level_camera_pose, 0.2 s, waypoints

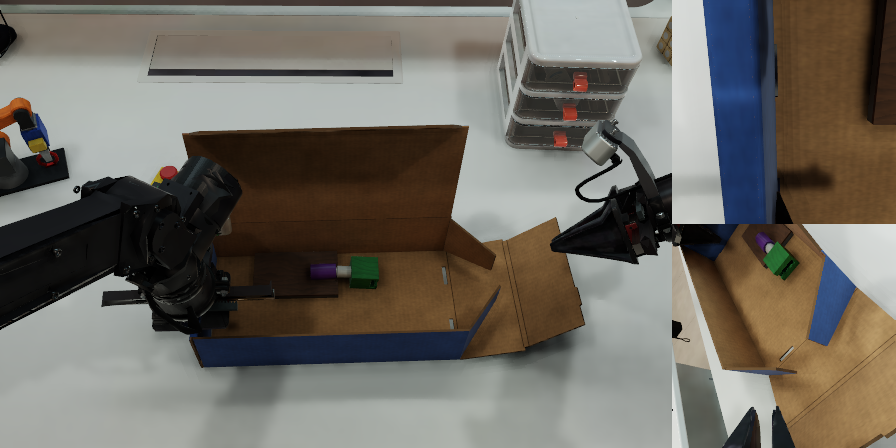R 231 573 378, -81 59 -2, 38 55 74, 8. L -150 669 341, 0 98 18, 100 -1 3, 8. Camera 698, 0 82 58, 100 0 0
R558643345419559498538555574008 L463667335500598518600499503008

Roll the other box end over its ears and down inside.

R564644345424565499559570540007 L463667335500598517600499503000
